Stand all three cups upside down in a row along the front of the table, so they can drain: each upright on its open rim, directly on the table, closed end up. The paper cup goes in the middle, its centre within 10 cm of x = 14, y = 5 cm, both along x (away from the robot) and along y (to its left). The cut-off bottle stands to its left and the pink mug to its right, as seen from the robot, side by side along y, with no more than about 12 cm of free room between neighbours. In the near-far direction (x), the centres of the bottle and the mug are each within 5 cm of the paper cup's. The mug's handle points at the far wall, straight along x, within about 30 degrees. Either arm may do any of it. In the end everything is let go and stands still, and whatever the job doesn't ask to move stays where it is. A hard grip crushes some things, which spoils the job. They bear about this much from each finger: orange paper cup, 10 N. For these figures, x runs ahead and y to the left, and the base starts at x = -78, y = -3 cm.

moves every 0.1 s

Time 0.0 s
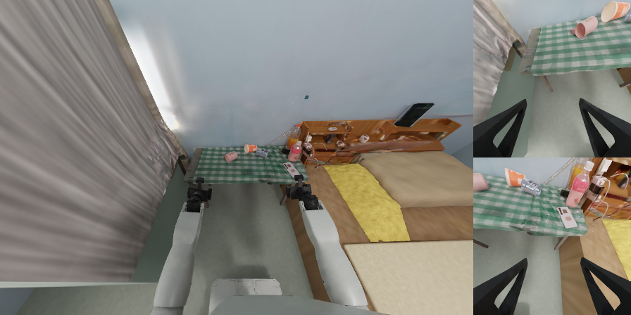C546 R591682363508562578599484503089e583652211 L444686360491563577599515500089e453652209 E500547

B505500495
R497501499 B510500489
R497501499 B515500484
R497501499 B518500482
R498501499 B519500481
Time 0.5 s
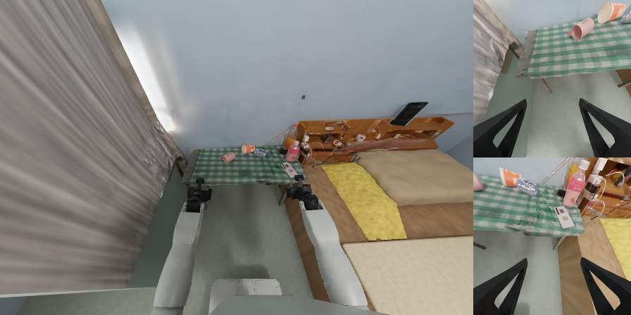C547 R587682361509562578599484501089e577652210 L440687360492563577599515498089e448652209 E500547

B520500481
B520500481
B520500481
B520500481
B520500481
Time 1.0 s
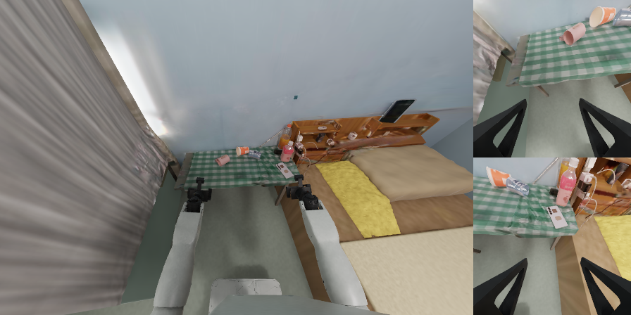C547 R591682361510562578599484501089e580652210 L444687361492563578599515498089e451652210 E500547

B520499481
B520499481
B520499481
B520499481
B520499481
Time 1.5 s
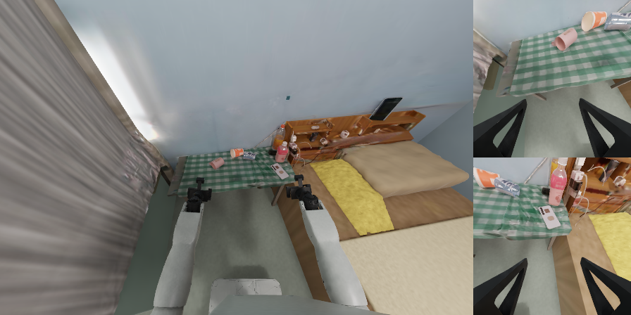C546 R591684363510562578599484501089e580653212 L444688363492563578599515498089e451654212 E500547

B520499481
B520499481
B520499481
B520499481
B520499481
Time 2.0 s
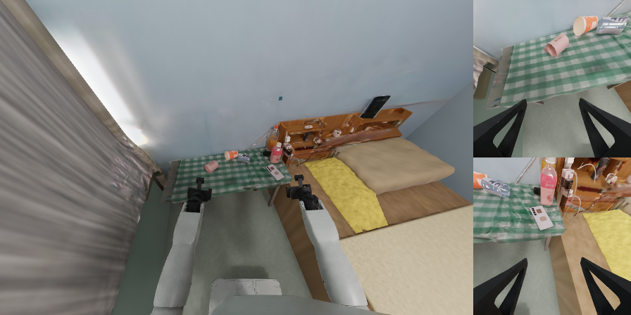C547 R591684360510562578599484500089e579653209 L444688360493563578599515497089e450654210 E500547

B520500481
B520500481
B520500481
B520499481
B520499481
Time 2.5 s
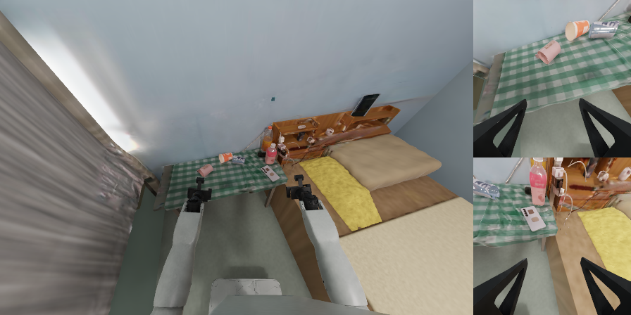C547 R594683365509562578599484502089e584653214 L447688364491563577599515499089e455653213 E500547

B520499481
B520499481
B520499481
B520500481
B520500481
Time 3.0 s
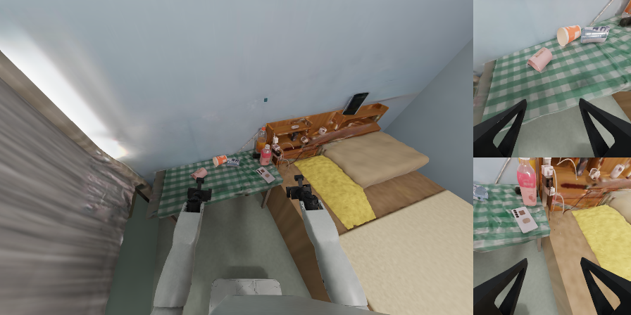C547 R590685361510562578599484501089e579655210 L443690360492563578599515498089e450655210 E500547

B520500481
B520499481
B520499481
B520499481
B520500481
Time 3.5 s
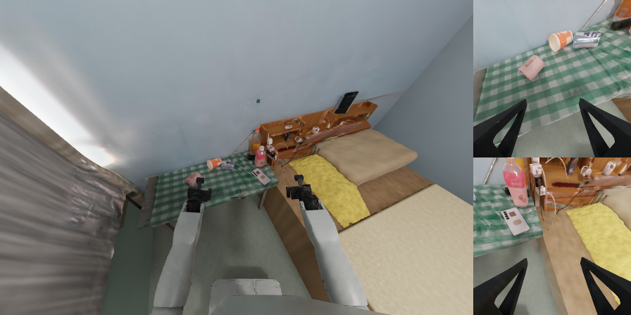C547 R593688360510562578599484501089e581658209 L445693360492563578599515498089e452658209 E500547

B520500481
B521500481
B521499481
B521499481
B520499481
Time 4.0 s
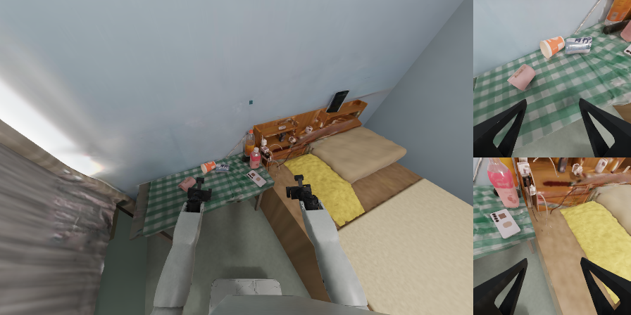C546 R587684363509562578599484502089e578653211 L440688361491563577599515499089e449653210 E500547

B520500481
B520500481
B520500482
B520500481
B520500481
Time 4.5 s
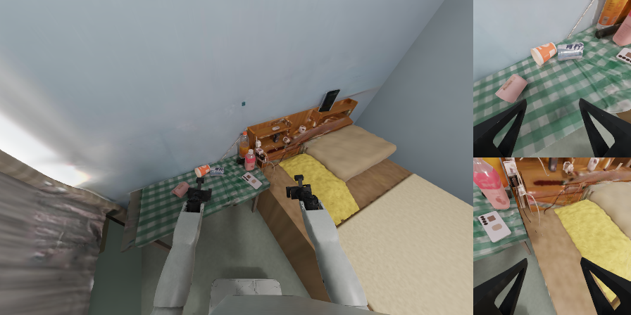C546 R591684364508562578599484502089e583653213 L444688361491563577599515500089e453654211 E500547

B520499481
B520499481
B520499481
B520500481
B520500481
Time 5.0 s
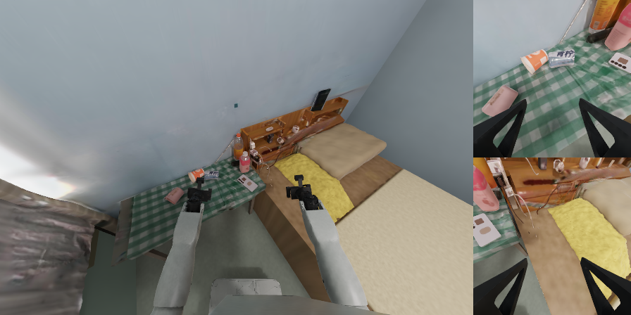C546 R592683365508562578599484502089e583652214 L445687362491563577599515499089e454652212 E500547

B521500481
B521500481
B521500481
B520500481
B520500481
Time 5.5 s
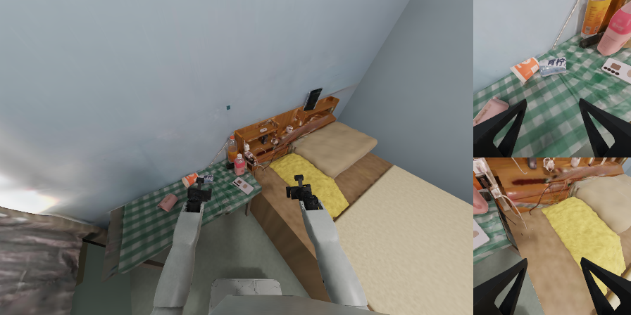C546 R589681360510562578599484500089e578650209 L442685360492563578599515497089e448651210 E500547

B520500481
B520500481
B520500481
B520500481
B520500481
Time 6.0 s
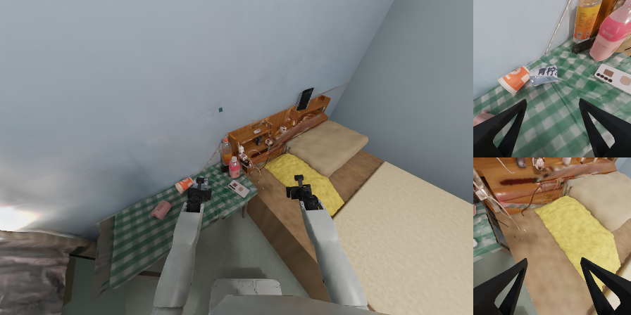C546 R588687362509562578599484501089e578657211 L441692361492563577599515499089e449657210 E500547

B520499481
B520499481
B521500481
B521500481
B521500481
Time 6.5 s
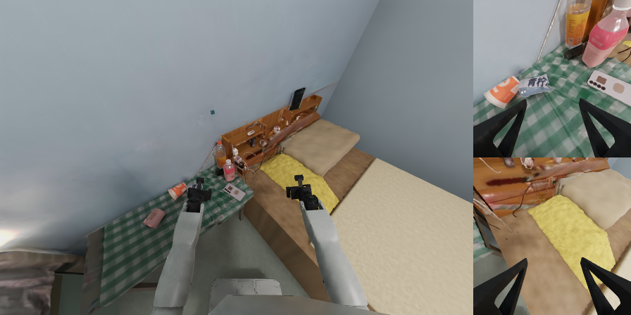C546 R592683361509562578599484502089e583653209 L445688359491563577599515499089e453653208 E500547

B520500481
B520500481
B515500487
B510500493
B506500497
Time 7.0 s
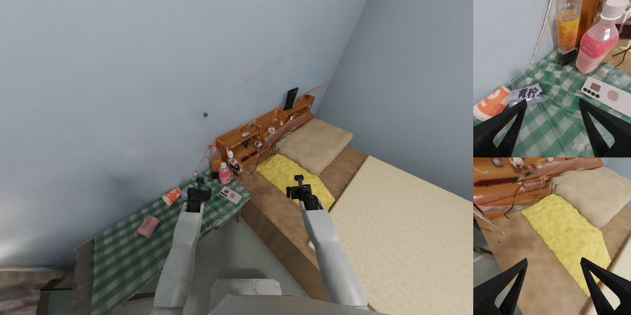C546 R592685365509562578599484501089e582655214 L445690364492563577599515499089e452655213 E500547

hold
hold
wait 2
L494501500498507502500
L488502499497514504500
L473502499496519508500
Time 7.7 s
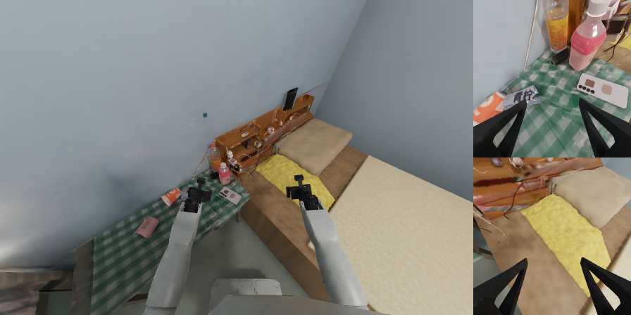C546 R592685365509562578599484501089e582655214 L445690363500565576598516486089e444653213 E500547

L461502500495521510500
L458504500495526511500e415474512
L455504501494529511500e411466516
L448505501494529512500e413462519
L452504500494524510500e428466517
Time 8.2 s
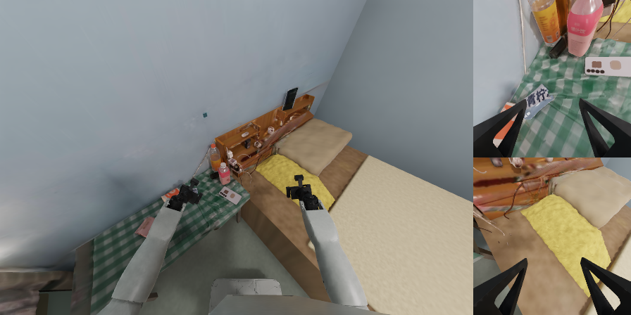C546 R592685365509562578599484501089e582655214 L433693363515570570587524457089e418646217 E500547

L448504500494526511500e430462520
L456502500496519509500e447469516
L451503501495521509500e450466520
L449505501495523510500
L448505504495524510500
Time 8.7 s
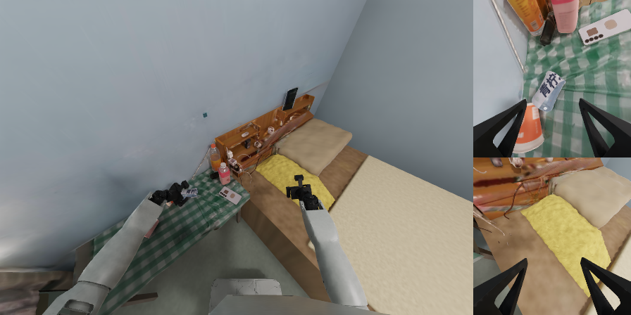C546 R592685365509562578599484501089e582655214 L416697361530578555561528426089e396632226 E500547

L451503506496523510500
L459502508496522509500
L466503507496521508500
L475506508497518506500
L479509510498514505500
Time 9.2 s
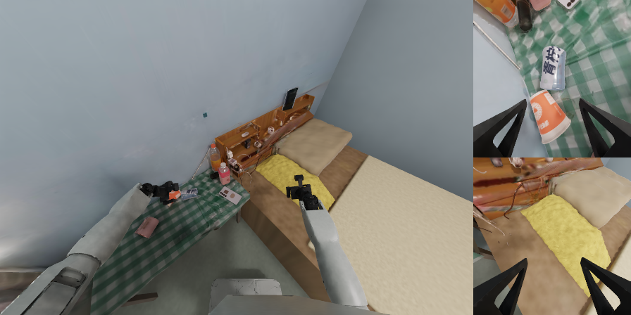C546 R592685365509562578599484501089e582655214 L400702363536586536526528407089e388623239 E500547

L489505507499507503500
L496500505
L503498503
L502500501
L502500500
L502500500
hold
L509510502
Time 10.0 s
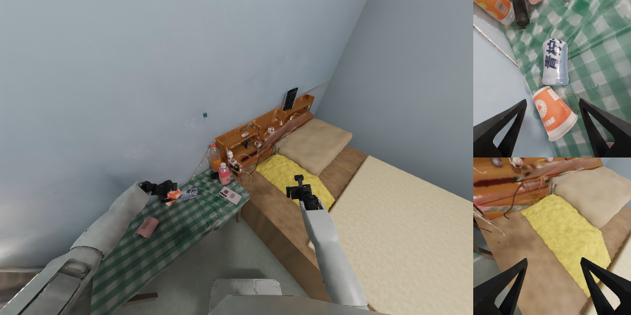C546 R592685365509562578599484501089e582655214 L398702364536587534522528406089e390622243 E500547

L517520503
L522529507
L522531511500499499500
L516527514
L513523515
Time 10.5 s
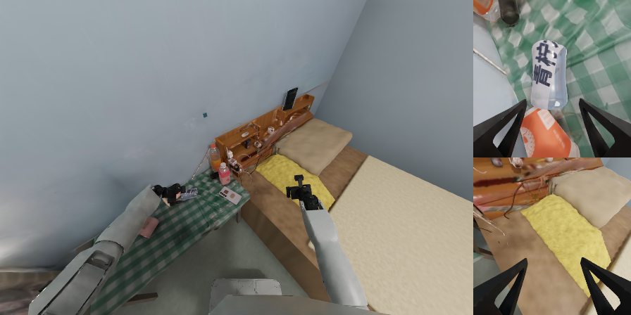C546 R592685365509562578599484501089e582655214 L406717367536587534523527406089e398628249 E500547

L510518513
L508515511
L506510509
L503507507
L501503504
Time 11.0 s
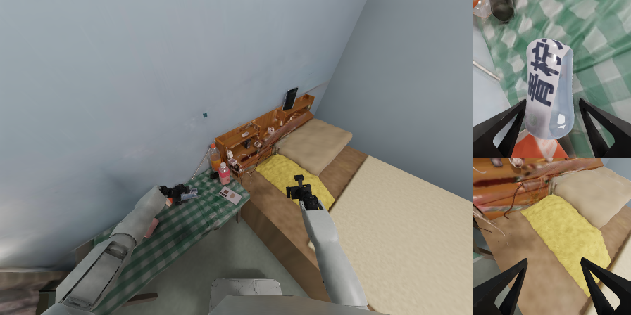C546 R592685365509562578599484501089e582655214 L409723370536587534523527407089e405630254 E500547

L500500503
L499499502500500500477
L499499502500500500477
L500499502500500500488
L500498501501501500494
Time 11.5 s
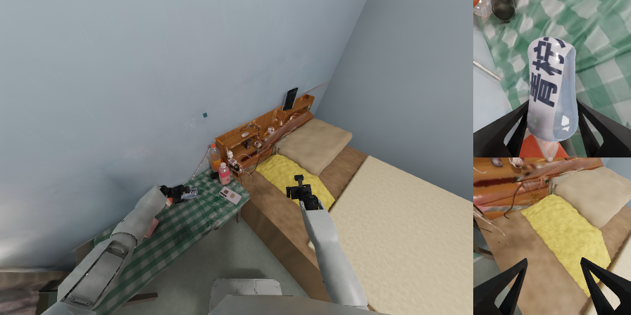C546 R592685365509562578599484501089e582655214 L409723371536587534523527407072e405630255 E500547

L500499501500501500494
L499500500500500501494
L499499501500500501504
hold
hold
L501483493500500500506
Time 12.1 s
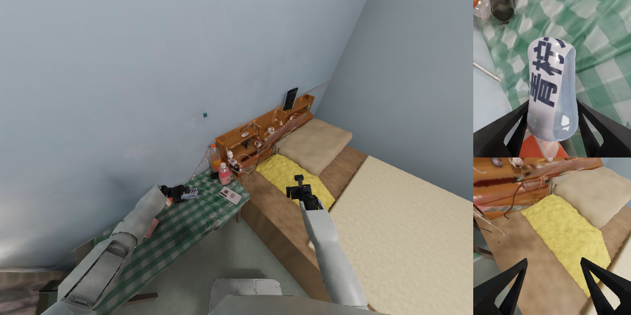C546 R592685365509562578599484501089e582655214 L409723371536587534522527406072e405630255 E500547

L503466485
L498456468498502504500
L488461450494503509500
L482470442490505515500
L481475444488507519500
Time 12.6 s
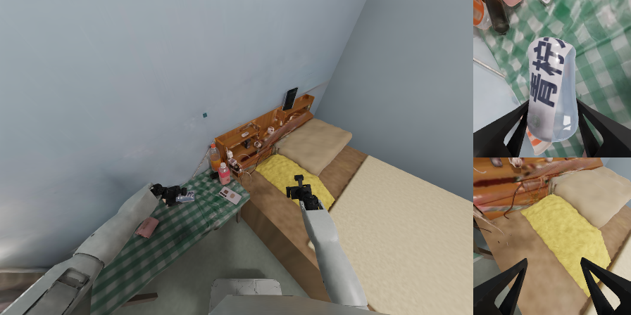C546 R592685365509562578599484502089e582655214 L408704354526593524515521403072e387621237 E500547

L478478448488507521500
L477477451490506520500
L472479449491505520500
L468484444491504521500
L466488443491503521500
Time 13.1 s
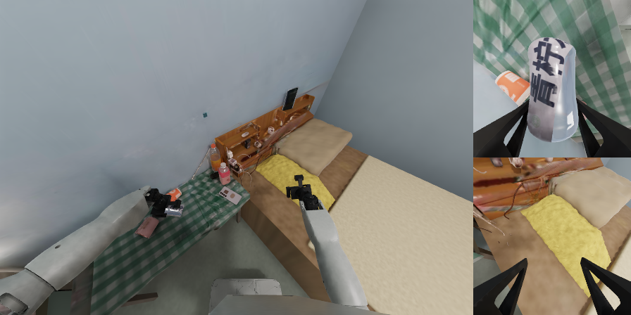C546 R592685365509562578599484501089e582655214 L397694330493599508501508400072e372605228 E500547

L465489445492502521500
L463491448494501522500
L462493449494501522500
L462497450494500522500
L461499453495499523500
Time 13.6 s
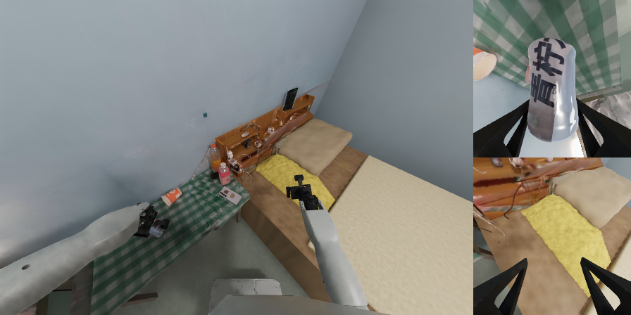C546 R592685365509562578599484501089e582655214 L381691308460591499499498400072e364590221 E500547

L462502458497499524500
L464505462498498524500
L468509469499498524500
L470511474500497525500
L476517482501497524500e516536495
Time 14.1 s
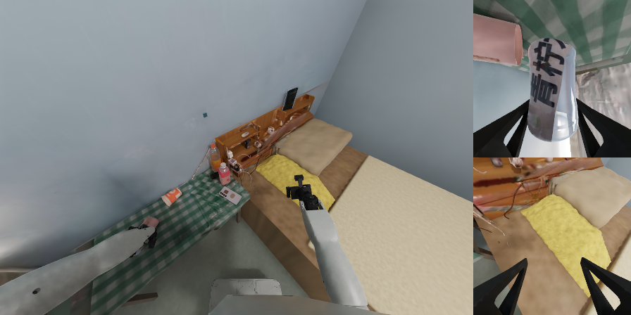C546 R592685365509562578599484501089e582655214 L360694289421561494504495400072e364592218 E500547

L481520491503497522500e522544495
L488531496503498515500
L492542491500497508500
L498529495500498503500
L501509502e510515495
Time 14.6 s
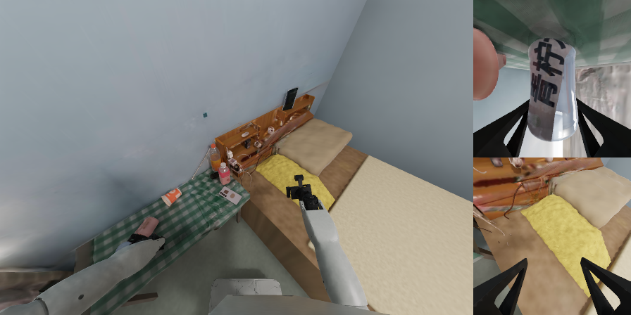C546 R592685365509562578599484501089e582655214 L355707286411544493508499400072e373609217 E500547

L500497506e503505495
L499498501
L501504494
L501503494
hold
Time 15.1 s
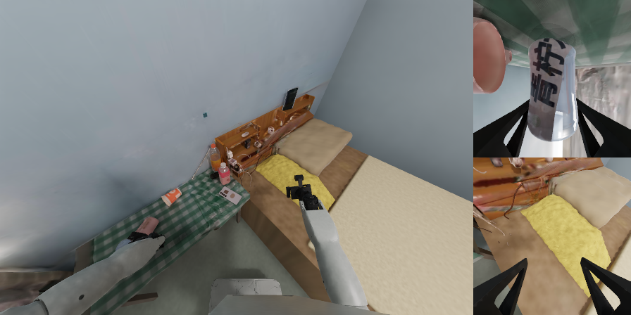C546 R592685365509562578599484501089e582655214 L355706288410544494507501400072e374609216 E500547

hold
hold
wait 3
L500503501
L500506501
L500505501
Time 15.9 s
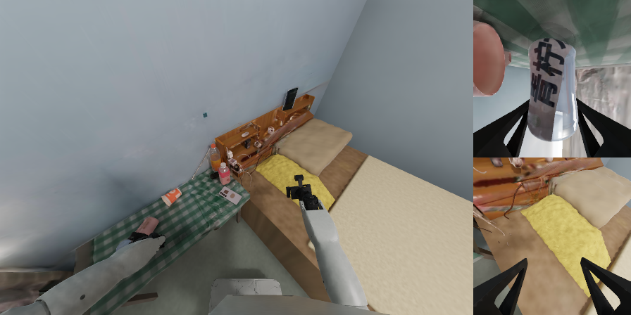C546 R592685365509562578599484501089e582655214 L355707288410544494507501400072e375611216 E500547

L500505501e511515487
L500505501e514518484
L502509496
L506514488497500498500
L503509493e511513488
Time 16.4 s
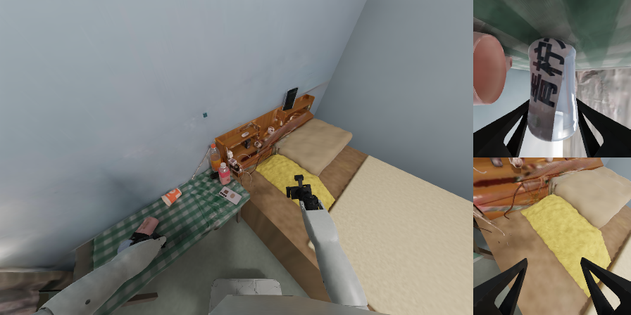C546 R592685365509562578599484501089e582655214 L355709288411545494507500400072e379616212 E500547

L499502501e513515487
L501503500500500500519
L506508492498500499519
L503505494499500500513e508508492
Le507506494
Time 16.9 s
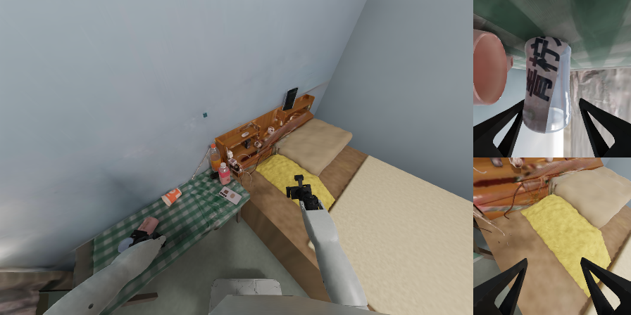C546 R592685365509562578599484501089e582655214 L354708289410544494507501400089e382619208 E500547

L502502498
L502503498
L499499502
L498498502
L499499501
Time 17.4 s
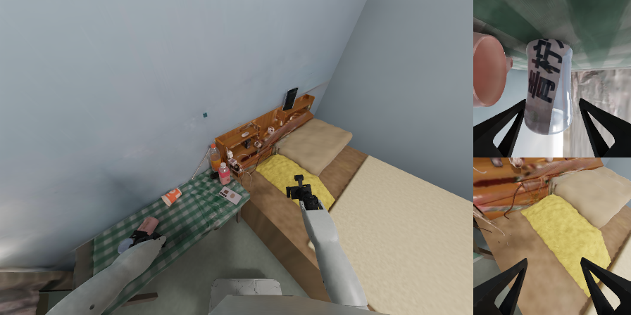C546 R592685365509562578599484501089e582655214 L355709288411544494507500400089e383620208 E500547

hold
hold
hold
hold
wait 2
L509490504
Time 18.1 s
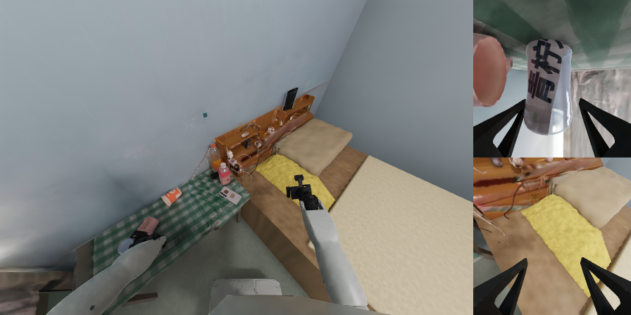C546 R592685365509562578599484501089e582655214 L355709288410544494507500400089e383621207 E500547

L518481507
L527472511503497498500e506506492
L528468513506494496500e511510489
L523479510511487492500
L521495503513483489500
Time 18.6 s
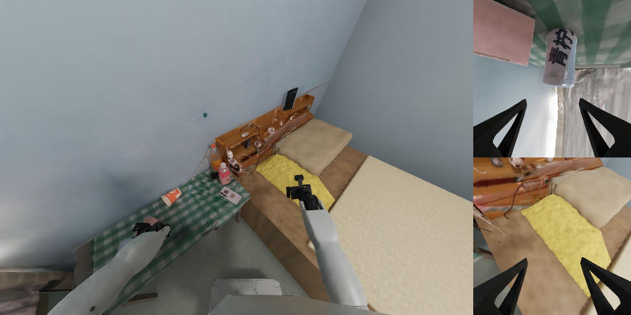C546 R592685365509562578599484501089e582655214 L365696293415551488520509402089e387624205 E500547

L511498507514480488500e539533490
L509497511514480488500
L513502513514478485500e565548500
L514504516515476483500e574550511
L512503523517474481500e582550527
